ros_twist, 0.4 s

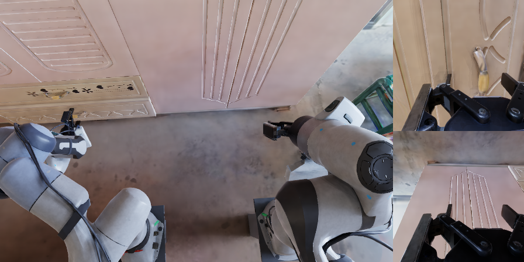R 247 -202 805, 50 1 -86, -1 100 0, 88. L 561 642 236, 93 -2 -38, -38 2 -93, 88. Camera 31 47 1445, 31 -1 -95, -7 -100 -1

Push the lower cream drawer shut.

right_twist: {linear: {x: 0.000, y: 0.000, z: 0.000}, angular: {x: 0.00, y: 0.00, z: 0.00}}
right_gripper: {position: 0.088}
left_twist: {linear: {x: 0.029, y: 0.001, z: 0.000}, angular: {x: 0.01, y: -0.01, z: 0.00}}
left_gripper: {position: 0.088}
